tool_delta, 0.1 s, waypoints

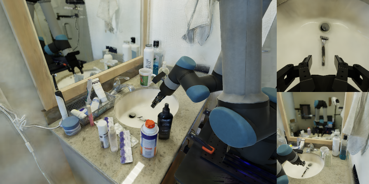R 99 464 660, -37 89 26, 57 0 82, 49. Camera 490, 0 51 86, 100 0 0

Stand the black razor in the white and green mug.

R458501536499492500501
